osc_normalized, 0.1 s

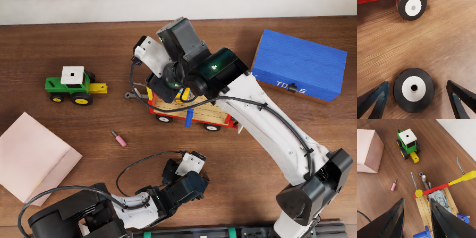R 367 74 276, 35 55 -76, 84 -54 0, 35. L 202 -21 21, 61 -39 -69, -53 -85 1, 81. Camera 23 28 898, 36 -2 -93, -4 -100 0

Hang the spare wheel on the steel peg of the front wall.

[-0.002, 0.000, 0.002, 0.000, 0.000, 0.000, 0.28, 0.000, 0.000, 0.000, 0.000, 0.000, 0.000, -0.62]
